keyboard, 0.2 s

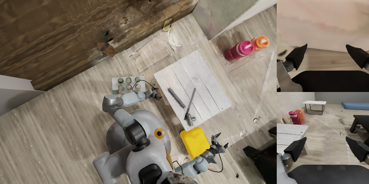R 674 1103 -311, 78 30 55, 58 -2 -81, 92. L 229 1457 59, 73 66 15, 40 -25 -88, 92. Camera 1501, 0 100 5, 100 0 0

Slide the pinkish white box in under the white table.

L> d24 w9 i3 q3 l5
